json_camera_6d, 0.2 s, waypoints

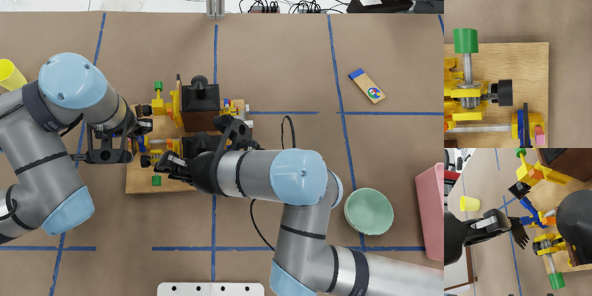R -114 47 590, -74 2 67, 61 44 66, 37. L -218 -33 700, -3 20 98, -100 3 -3, 4. Camera 796, 1 -35 -94
{"right": {"position": [-0.114, 0.047, 0.590], "rotation": [0.281, -0.898, 0.340, 0.611, 0.440, 0.658], "gripper": 0.037}, "left": {"position": [-0.218, -0.033, 0.700], "rotation": [0.037, 0.979, -0.203, -0.999, 0.030, -0.034], "gripper": 0.004}}

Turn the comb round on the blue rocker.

{"right": {"position": [-0.114, 0.047, 0.590], "rotation": [0.279, -0.899, 0.338, 0.613, 0.437, 0.659], "gripper": 0.037}, "left": {"position": [-0.220, -0.031, 0.702], "rotation": [0.044, 0.977, -0.206, -0.999, 0.038, -0.035], "gripper": 0.018}}
